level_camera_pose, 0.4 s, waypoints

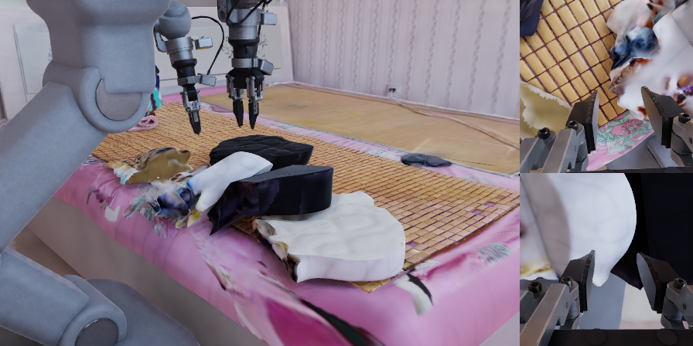R -31 259 1133, 2 100 -5, 72 -5 -69, 39. L -175 332 1372, 16 98 -14, 27 -18 -95, 36. Camera 497, 0 32 95, 100 0 0
R492565533502600495572495431039 L456583593516598486527482405036

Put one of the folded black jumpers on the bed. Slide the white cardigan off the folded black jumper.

R511567535497600495597502474032
